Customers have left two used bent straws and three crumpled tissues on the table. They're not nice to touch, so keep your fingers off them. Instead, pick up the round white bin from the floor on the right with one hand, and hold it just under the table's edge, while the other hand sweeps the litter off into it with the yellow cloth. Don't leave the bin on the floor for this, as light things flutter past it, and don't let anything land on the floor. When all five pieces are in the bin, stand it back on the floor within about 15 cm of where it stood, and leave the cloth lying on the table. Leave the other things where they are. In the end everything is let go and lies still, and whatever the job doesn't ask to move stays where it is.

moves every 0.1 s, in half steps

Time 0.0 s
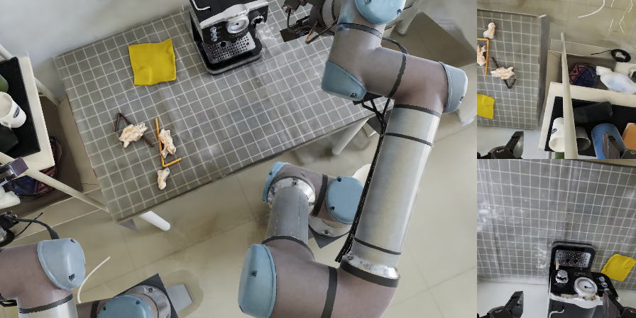C574 R533710388476587542412499452087 L374709301479587545412503453088

R513508494498498499467 L515506502498502499460
R528516489498494499467 L530514505498506499460
R563536475496488495467 L564528511496510500460
R591552465494482491490 L591540517493514500490
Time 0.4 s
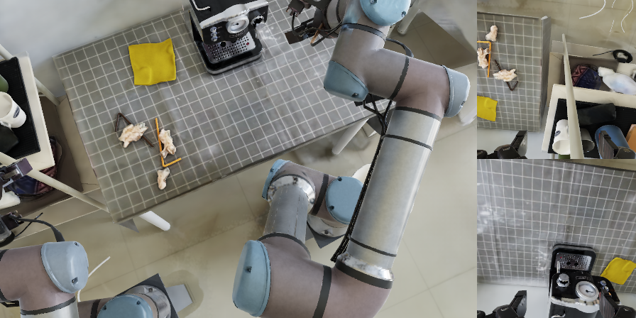C574 R536712386475588541414499450074 L378710301480587544411503455073

R626572449490476489474 L614550522491518499467
R651588439490470486488 L627556523489520498483
R671598430488466485500 L632562530488524500500
R679604425488464485500 L632564538488528500500
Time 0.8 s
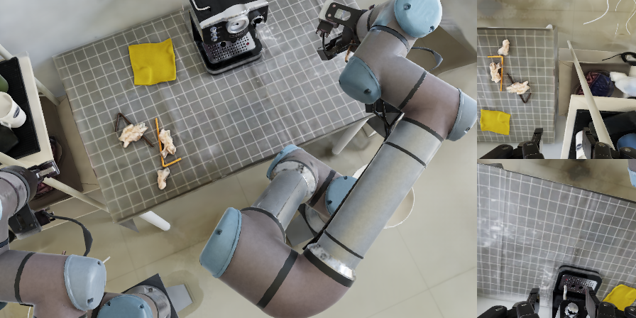C574 R554722380476591534420502440055 L392717304484589542407501462048

R685608422488462485500 L625568552487532501500
R686610421487462487500 L619568567488536504500
R687612419487462487500 L601570587487542506500
R687614419487462487500 L586570603489544507500
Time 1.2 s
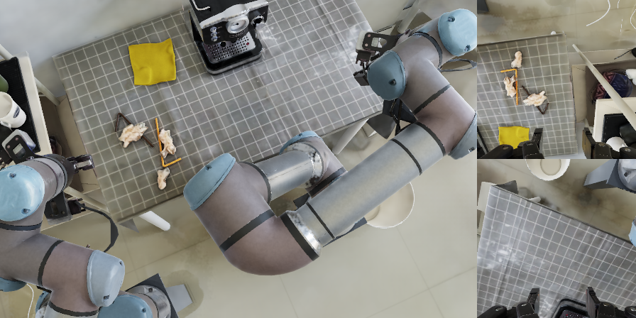C574 R576735371478594526430503428055 L406725312489591540403498476048

R684618417488462485500 L567566620487548509500
R682624416488462485500 L552564629487550509500
R676632414489462484500 L537562637488552511500
R670638413491462485500 L525558641489552510500
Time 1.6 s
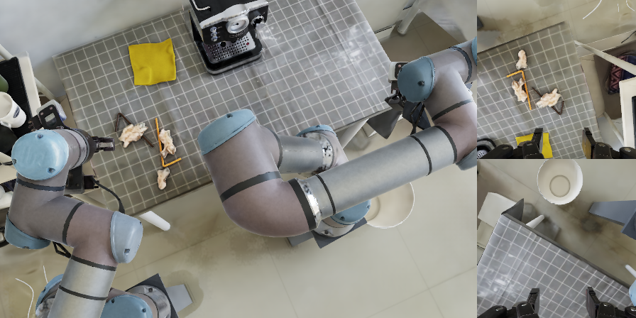C574 R598750361480596518443503418055 L413732327493593536400494497048

R661648412491464485500 L519558644489552510500
R652654411492464486500 L516558644489552510500
R641664411494464487500 L515558646489552510500
R632670410494466487500 L515556646491552511500
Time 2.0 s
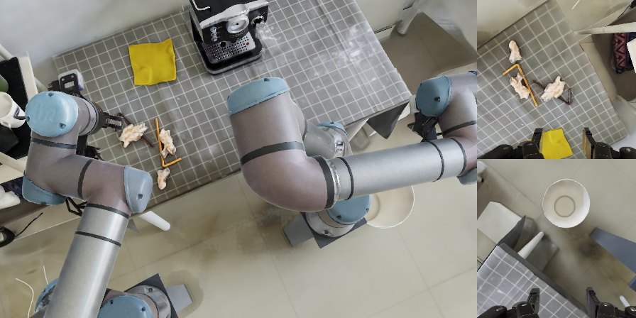C574 R617768351484598512456504410055 L416739344497594533402490519048

R620678410497466486500 L515556646491552511500
R611684409499466487500 L515556646491552511500
R599690409500468488500 L515558646490552513500
R589696410502468489500 L515558646488552511500
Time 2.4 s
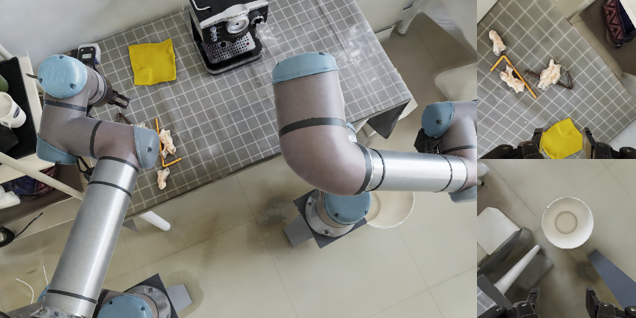C574 R631790341488599509470505405055 L418746361499596529410487541048

R576700408502470489500 L515558646488552511500
R566704409504470490500 L515558646488552511500
R555708412505472492500 L515558646489552510500
R548710412505472492500 L515558646489552510500
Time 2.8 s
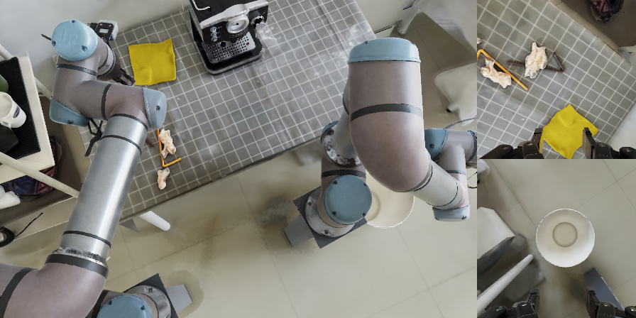C574 R641815330490599509482507402055 L420753379500597525421485560048

R542710413507472493500 L515558646489552510500
R540712414507472493500 L515558646489552510500
R537712415507474493500 L515560646488552511500
R536712416507474493500 L513560645488552511500
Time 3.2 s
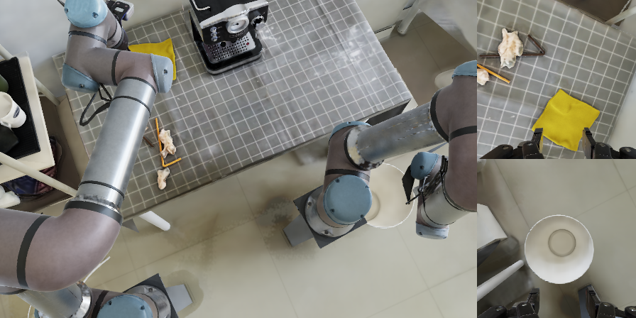C574 R646840319492599511494511401055 L422759396501598520437485576048

R534714415507474493500 L513560645490552513500
R537714415507474493500 L513560645491552511500
R537714415507474493500 L513560645491552511500
R537716415507474493500 L513560645489552510500
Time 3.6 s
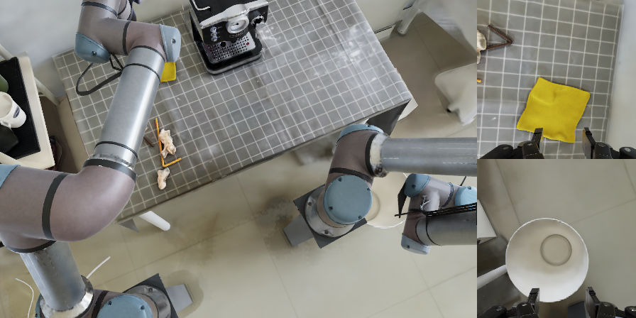C574 R650862310494599513503513401055 L423765412501599516453486587048

R535710418507474493500 L513556638489550510500
R535704421507474493500 L512554632489548510500
R530680429506478494500 L509546610492540509500
R526660439506480494500 L506538589493532507500
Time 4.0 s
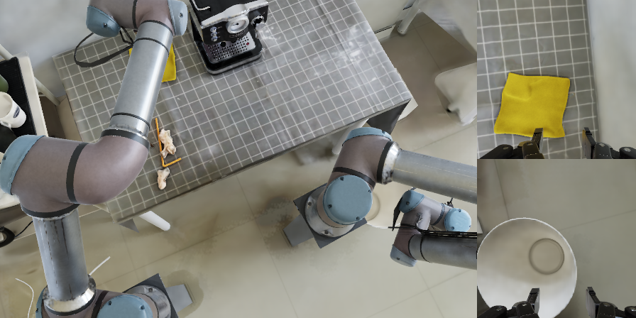C574 R655890300495599516515516403055 L425772430499599512475489596048

R521624452505484496500 L503528559494522506500
R516596463502488497500 L502518534498512503500
R510562476502492497500 L502512520499506502500
R507538485 L501506510
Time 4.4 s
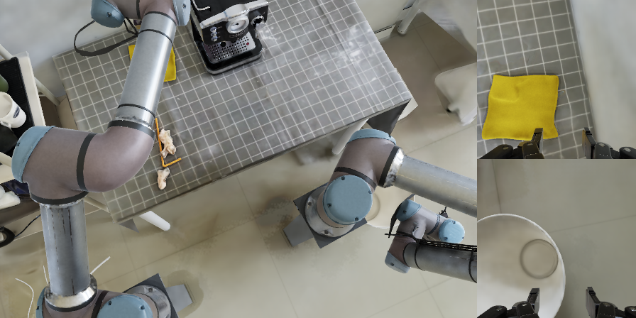C574 R657902295496598517521518404055 L425774435498599510482490598048

R505520492 L501504506
R503510495
R502504497
hold
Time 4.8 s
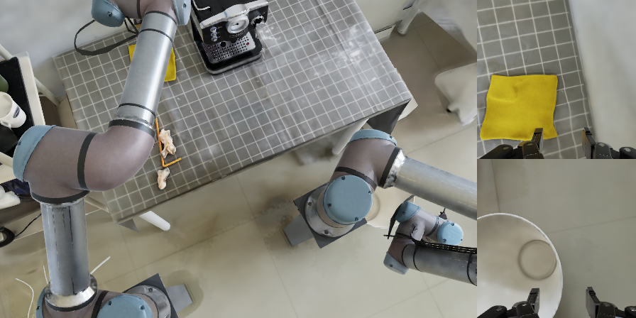C574 R658904294496598517522518404055 L426775436498599510482489598048

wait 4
R495514504 L498514499
R491528506 L498528499497500501500
R481562512 L497562501
R472592515 L496592502496500500500
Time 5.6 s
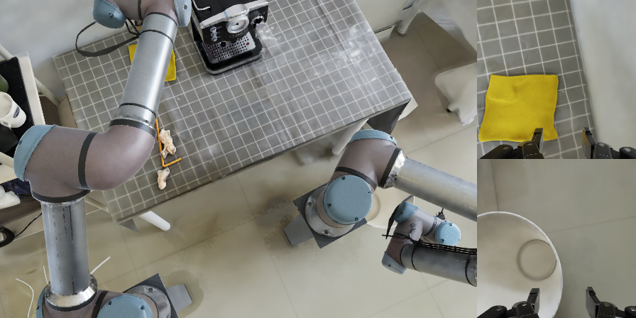C574 R657907294496598517522518404055 L426778436498600510482490598048

R469610519 L495624504494500499500
R470618521 L492646505494500499500
R477614521 L491646504494500499500
R483606520 L491640504494500499500
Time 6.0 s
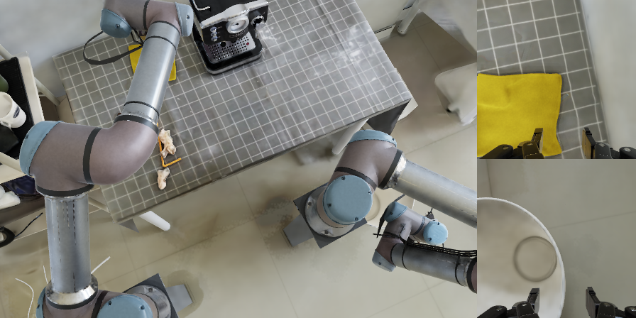C574 R654921296496598517522518404055 L425794436499600507482493598048

R488600519 L492618502
R491596518 L494598501
R495582516 L494576501
R496570514 L496560500
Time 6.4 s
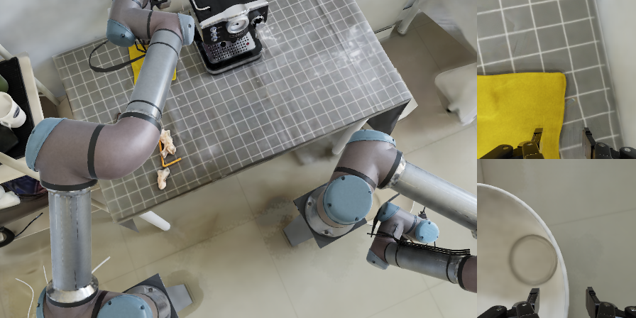C574 R652931298496598517522518404055 L425805437499600506482494598048

R498548511 L496540500
R497532508 L496526500
R500518504 L496516500
R498510503 L497508501
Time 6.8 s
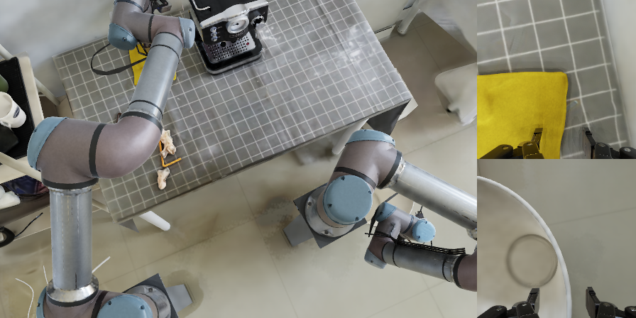C574 R652937299496598517522518404055 L425810437499600506482494598048

R499504502 L497504501
hold
hold
hold
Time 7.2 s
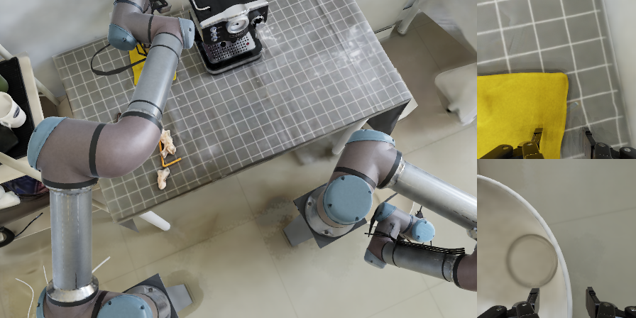C574 R652937299496598517522518404055 L424811437499600506482494598048

hold
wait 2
R500500500500500500460 L500498500500500500460
R500500500500500500460 L501500498500500500460
R500500500500500500460 L501500498500500500460
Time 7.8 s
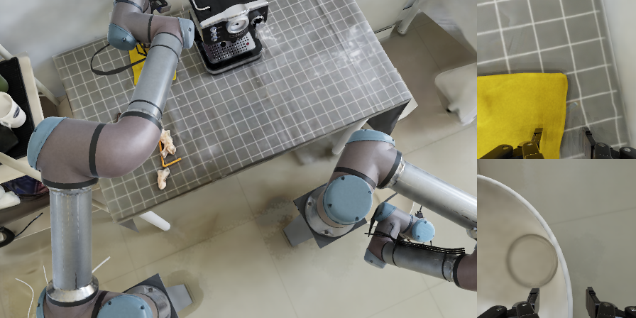C574 R652937300496598517522518404055 L424810437499600506482494598048

hold
R500500500500500500460 L501500498500500500460
R500500500500500500466 L500500500500500500475
R500500500500500500480 L501500498500500500490
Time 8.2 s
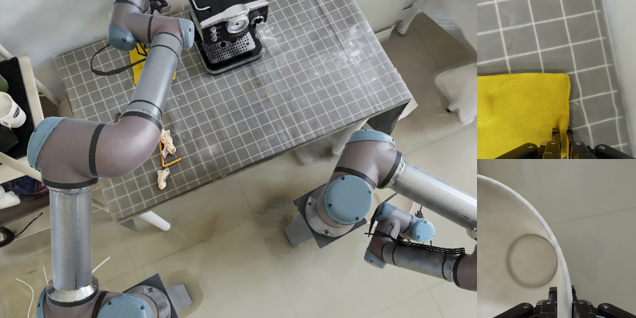C574 R652937300496598517522518404014 L424811437499600506482494598009

R500500500500500500485 L500498500500500500492
R500500500500500500488 L500498500500500500492
R500500500500500500495 L500498500500500500492
R500500500500500500495
R500500500500500500495
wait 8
R500484500502500501495 L490500494502496501492
R501468503506500501495 L477500488502494501492
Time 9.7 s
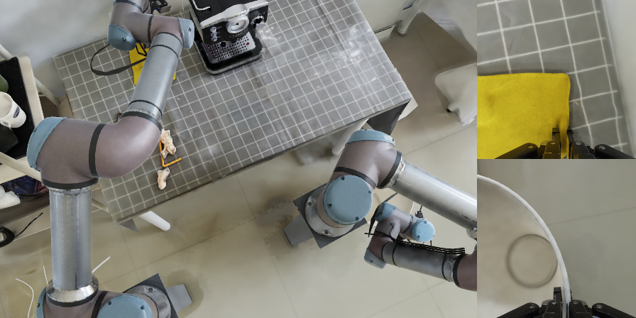C574 R652937300496598517522518404005 L424810436499600506482494598009

R507430507510500504495 L447500472505484503492
R517394511512500503495 L419500456510476504492
R535356519511500502495 L387498439513468506492
R550326526506500501495 L364498427516460505492
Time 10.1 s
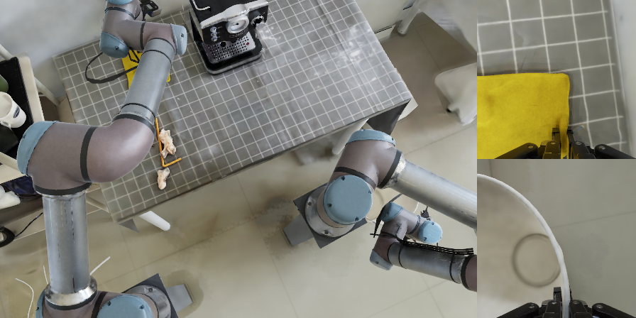C574 R654926301495598521522522405005 L416810432497600509473491596009

R555304529 L354496421517458506492
R554290531 L352496417517456506492
R541280525502502501495 L363498424515460507492
R526274519500504500495 L378498431515464507492
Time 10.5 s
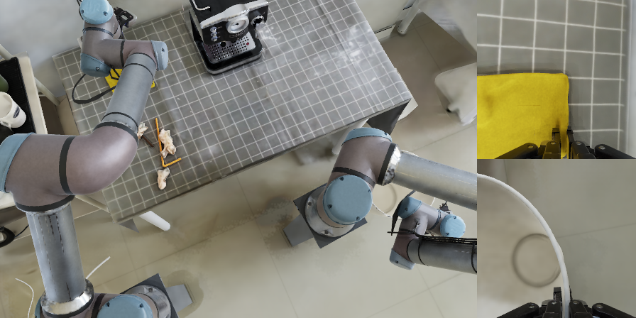C574 R660902304494597522521523405005 L399809423492599515457483589009

R513270513 L405498445511472505492
R503270507500506500495 L425500458510478504492
R497268505501506498495 L450500471505486503492
R493268503501506498495 L468502483503490502492
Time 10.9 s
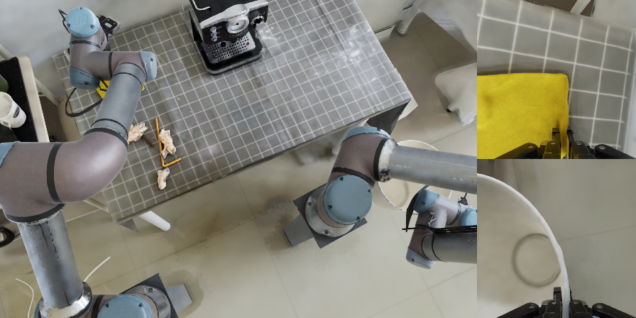C574 R662874305495597522520523405005 L389809418489598518449479583009

R492268502501506498495 L483502489
R490270501500506500495 L492502495
R490278501500506500495 L495502497
R490286501 L497502498
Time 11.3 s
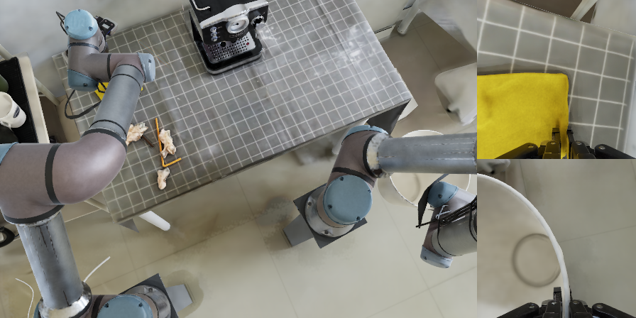C574 R661846305496597523517523404005 L388809417488598519448478582009

R491310499500506500495
R491332499
R493370500
R496398500
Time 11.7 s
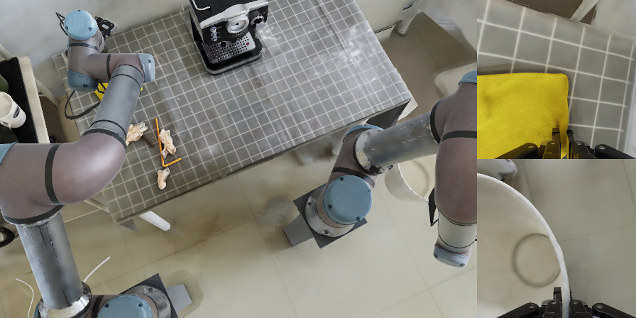C574 R660826305496597523516523404005 L388809417488598518447478582009

R498434499
R498458499
R501478498
R501488498
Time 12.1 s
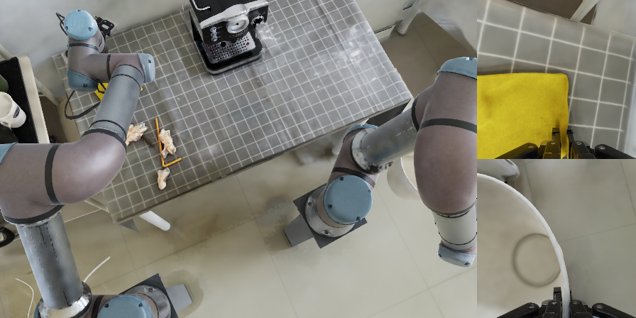C574 R660820305496597523515523404005 L388809417488598518447478582009

R503494499
R503496499
R503496499
hold
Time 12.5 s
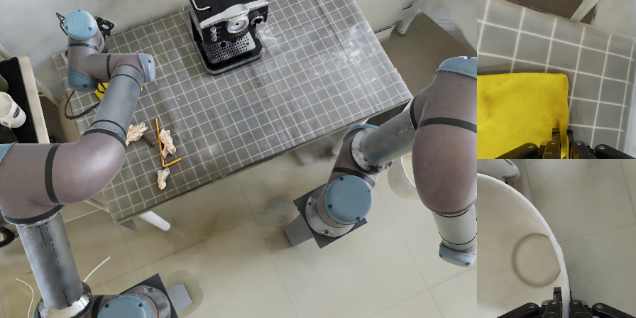C574 R660819305496597523515523404005 L388809417488598518448478582009

hold
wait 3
R497486501500502500495
R493470503
R485428505500508500495
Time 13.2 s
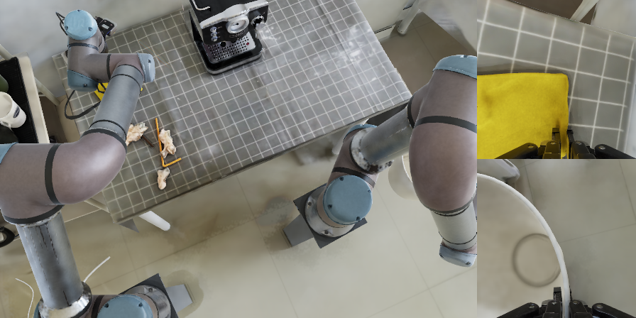C574 R660817305496597523515523404005 L388809417488598518448478582009

R478392510500512500495
R471346513500516500495
R463314517500520500495
R460290520500522500495
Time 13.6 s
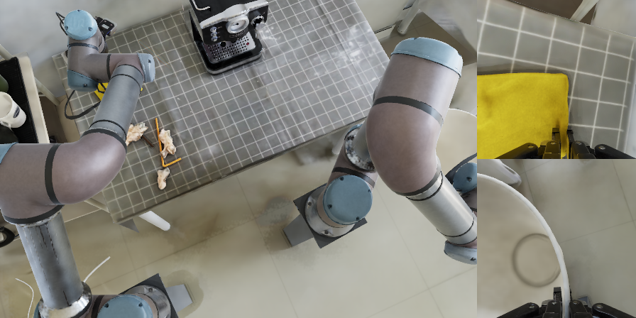C574 R657801306498597523509523403005 L388809417488598518448478582009

R454278521500524500495
R449272525500524500495
R444270529500526500495
R430278544500528500495
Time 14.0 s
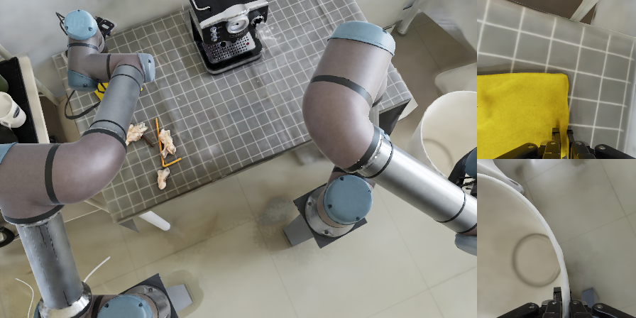C574 R653777308500597523500523403005 L388809417488598518448478582009

R416288559500532500495
R391316583500536500495
R373340605500540500495
R355380626500544500495
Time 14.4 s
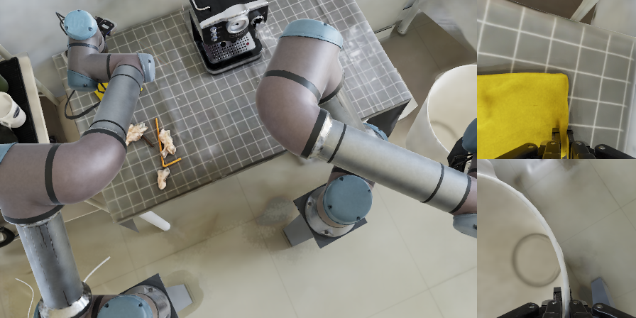C574 R640751318504597523484523404005 L388809417488598518448478582009

R341414641500546500495
R332448652500546500495
R329472657500546500495
R324490657502544501495
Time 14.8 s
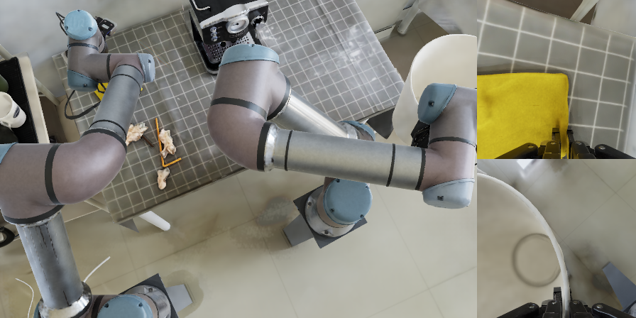C574 R621742336508597521466523409005 L388809417488598518448478582009

R321498655502544501495
R312500642501542498495
R302502631501542498495
R290502607501538498495
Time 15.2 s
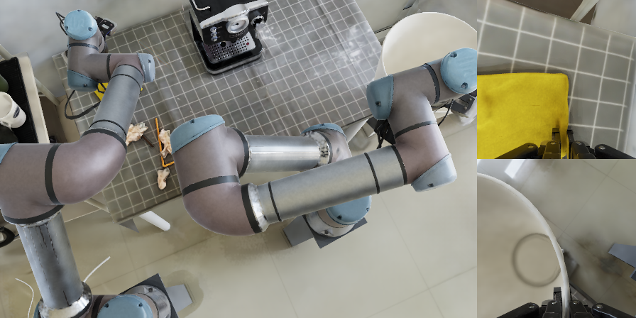C574 R600742353511597519451522416005 L388809417488598518448478582009

R275502588501536498495
R262502556501530498495
R253502530501526498495
R251502491501518498495
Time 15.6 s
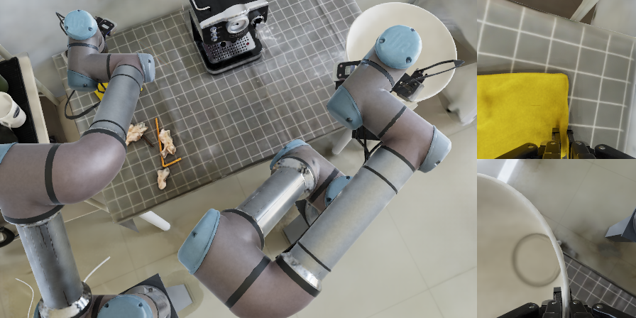C574 R574742362513598517440522423005 L388809417488598518448478582009

R253502461501512498495
R263500430503506499495
R274498409
R284500393501498498495
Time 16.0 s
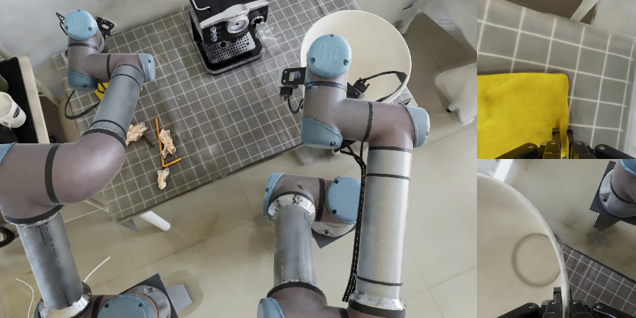C574 R545743355514597517437522425005 L388809417488598518448478582009

R289498385
R295500379501494498495
R298500374501492498495
R308500361501484498495
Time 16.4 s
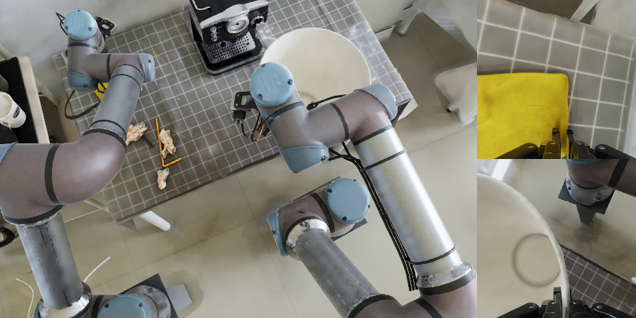C574 R519743342514597518439523424005 L388809417488598518448478582009

R317500348501478498495
R338500328501466498495
R356498311500456500495
R388498294500444500495
